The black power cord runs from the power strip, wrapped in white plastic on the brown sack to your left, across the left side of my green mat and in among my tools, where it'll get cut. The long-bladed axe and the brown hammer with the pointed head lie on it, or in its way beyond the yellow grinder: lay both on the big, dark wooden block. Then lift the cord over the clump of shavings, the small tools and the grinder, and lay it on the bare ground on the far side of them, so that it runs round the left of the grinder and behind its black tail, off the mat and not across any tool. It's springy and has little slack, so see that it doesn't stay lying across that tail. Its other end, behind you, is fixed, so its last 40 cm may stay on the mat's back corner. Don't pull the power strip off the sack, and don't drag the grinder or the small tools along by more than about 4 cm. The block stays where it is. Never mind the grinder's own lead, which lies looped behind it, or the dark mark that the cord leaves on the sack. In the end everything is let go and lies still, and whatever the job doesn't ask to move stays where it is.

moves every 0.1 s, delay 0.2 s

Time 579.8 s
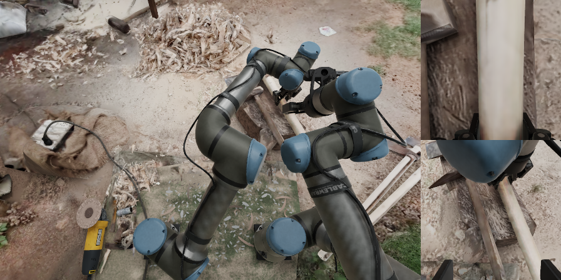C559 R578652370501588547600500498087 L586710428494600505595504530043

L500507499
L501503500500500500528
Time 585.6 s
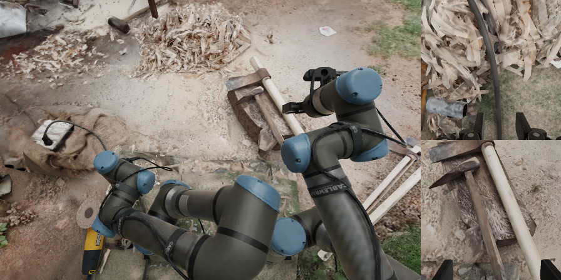C559 R578652370501588547600500498087 L418737320502600495594500535037

L501520498
L500517500
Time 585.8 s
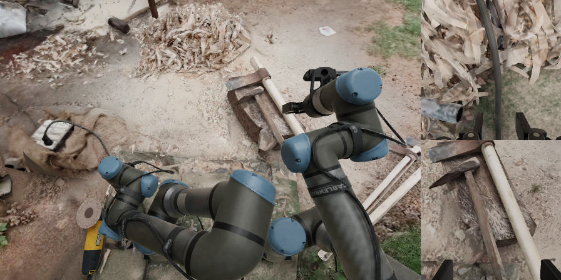C559 R578652370501588547600500498087 L418744319502600495592500539037

L501517499
L501511499500500500463
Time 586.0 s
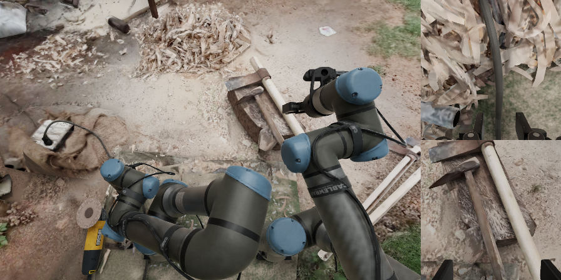C559 R578652370501588547600500498087 L418746319502600495592500539037

L500505500500500500463
L499500500500500500464
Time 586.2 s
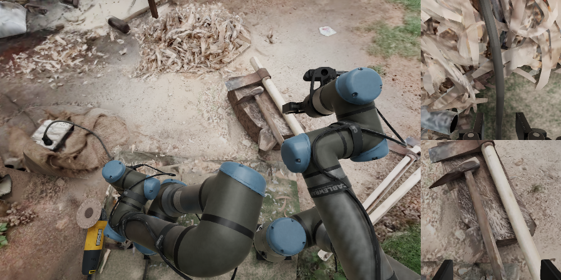C559 R578652370501588547600500498087 L419750318502600495592500539035

L500500500500500500480
L500500500500500500492
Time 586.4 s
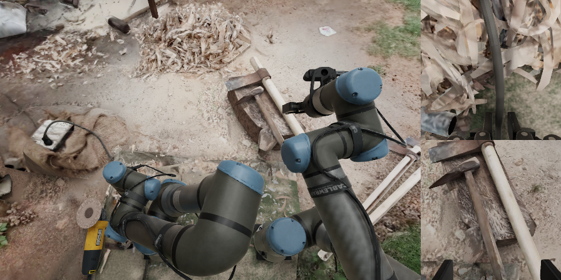C559 R578652370501588547600500498087 L419750318502600495592500539014

L500500501500500500492
L500500501500500500492
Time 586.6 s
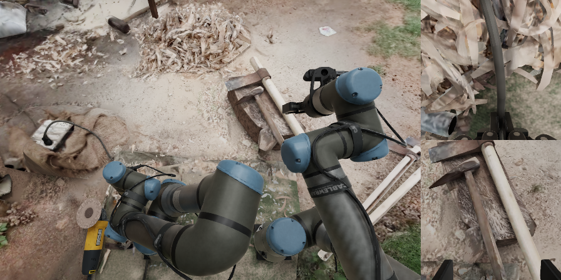C559 R578652370501588547600500498087 L419750318502600495592500539008

hold
hold
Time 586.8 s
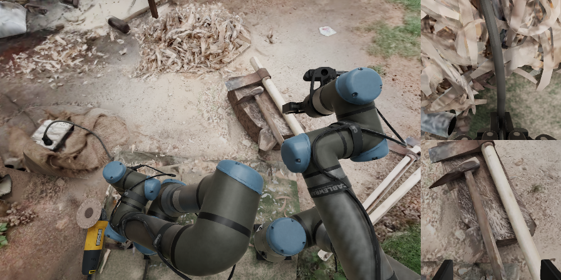C559 R578652370501588547600500498087 L419750318502600495592500539008

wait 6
L498486496
L496471492
L492453487
